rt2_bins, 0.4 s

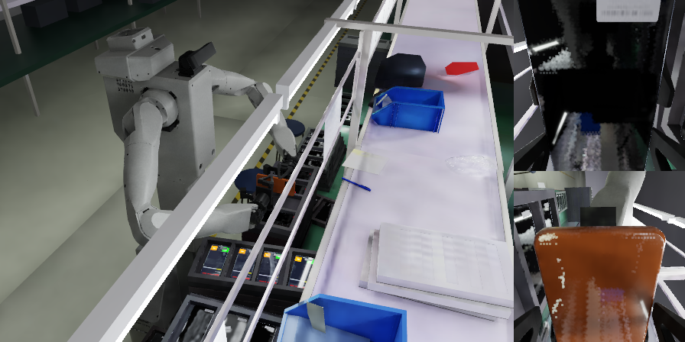R 419 23 474, -1 100 0, 1 0 100, 88. L 455 44 476, 1 -100 -1, -1 1 -100, 78. Camera 921 -1433 1603, -30 77 -56, 93 36 0

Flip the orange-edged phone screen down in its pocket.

0 128 132 128 128 129 128 69 128 128 128 129 127 130 74
